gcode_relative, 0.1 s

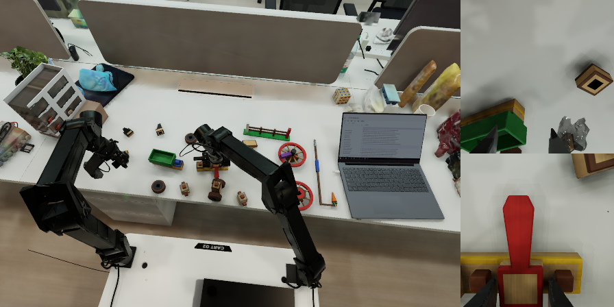R 367 35 37, 23 3 -97, 16 -99 0, 38. L 313 371 112, 20 -16 -97, 61 79 -1, 38. Camera -101 -41 888, 52 3 -85, 9 -100 2

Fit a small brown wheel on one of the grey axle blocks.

T1 G91 G1 X-3.5 Y-3.1 Z8.2 A-0.1 B0.2 C0.6 S39.6
T2 G91 G1 X0.0 Y0.0 Z0.0 A0.0 B0.0 C0.0 S36.6
